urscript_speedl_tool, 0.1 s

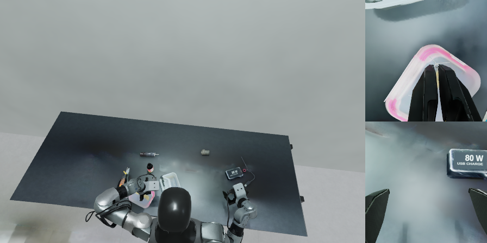R 288 1109 318, -28 62 74, 94 2 34, 82. L -156 1165 316, 31 95 2, 9 -1 -100, 4. Camera 1217, 2 82 57, 100 -2 0

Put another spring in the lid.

speedl(in_tool([0.000, 0.000, 0.000, 0.00, 0.00, 0.00]), a=5) # right
rq_move(0) # right
speedl(in_tool([-0.084, 0.015, 0.088, 0.00, 0.00, 0.00]), a=5) # left
rq_move(252) # left
